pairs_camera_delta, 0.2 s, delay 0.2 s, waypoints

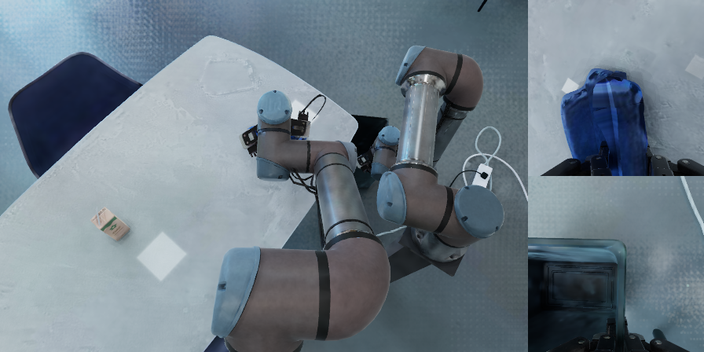R 463 -42 1639, 1 34 94, -9 94 -34, 6. L 36 -107 1115, 4 14 99, -14 98 -13, 34. Camera 1740, 0 -41 -91

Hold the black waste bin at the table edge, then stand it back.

R: position x=+0 y=-6 z=-13 rotation rx=+0.3 ry=-0.2 rz=-0.6 grip=-6 | L: position x=+0 y=-4 z=-13 rotation rx=-0.4 ry=+0.2 rz=+0.6 grip=-33
